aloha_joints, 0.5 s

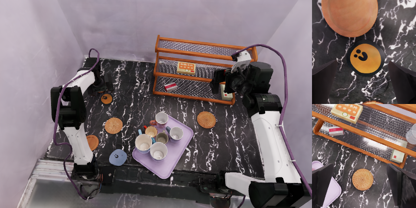R joints 4 74 79 -33 -13 -7, 379 -244 323, 84 29 -46, 32 -95 0, 90. L joints 6 119 89 -38 -4 -13, 448 360 52, 37 12 -92, 33 -95 1, 89. Camera -93 7 893, 50 3 -86, 9 -100 1
[0.100, 2.078, 1.549, -0.655, -0.075, -0.223, 0.99, 0.075, 1.292, 1.384, -0.580, -0.234, -0.114, 1.00]

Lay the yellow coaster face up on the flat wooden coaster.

[0.087, 2.074, 1.494, -0.595, -0.103, -0.246, 1.00, 0.075, 1.292, 1.384, -0.580, -0.234, -0.114, 1.00]
